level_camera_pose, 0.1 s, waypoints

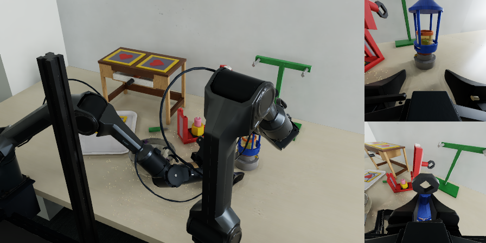R 200 537 843, -9 41 91, 99 -1 10, 22. L 136 681 805, 78 32 54, 57 1 -82, 95. Camera 706, 0 54 84, 100 0 0
R550634461491541591599499510022 L534670451578532554557501418095

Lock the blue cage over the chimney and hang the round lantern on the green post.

R550636461489541591599499512000 L534670451578532555557501418096
